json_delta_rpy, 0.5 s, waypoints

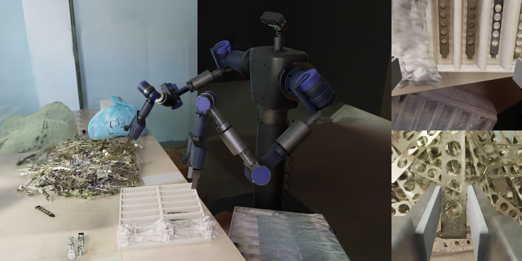R 657 -275 98, 44 -25 -86, -21 -96 17, 19. L 525 383 175, 14 -3 -99, -18 -98 0, 85. Camera 979 1676 879, -32 -88 -34, -94 34 0

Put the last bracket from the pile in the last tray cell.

{"right": {"position": {"x": -10.1, "y": 61.4, "z": -1.6}, "rotation": {"roll": 4.3, "pitch": 2.1, "yaw": 1.2}, "grip": 0.16}, "left": {"position": {"x": -0.6, "y": -3.0, "z": -3.2}, "rotation": {"roll": 0.0, "pitch": 0.1, "yaw": -0.3}, "grip": 0.95}}
